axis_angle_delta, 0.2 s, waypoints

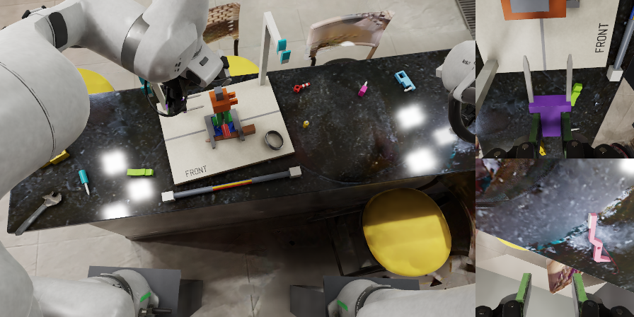R 451 -547 148, -18 -18 -97, 64 -77 2, 40. L 440 182 215, -12 24 -96, -95 -31 5, 18. Camera 75 5 917, 32 2 -95, 4 -100 -1

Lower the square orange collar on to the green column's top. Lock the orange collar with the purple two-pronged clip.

right position: 1.3 -3.6 -2.2; rotation: 0.51 -0.18 0.84 2.0; gripper: 4.0
left position: 0.6 -0.2 -2.7; rotation: 0.31 -0.91 0.25 2.2; gripper: 0.0
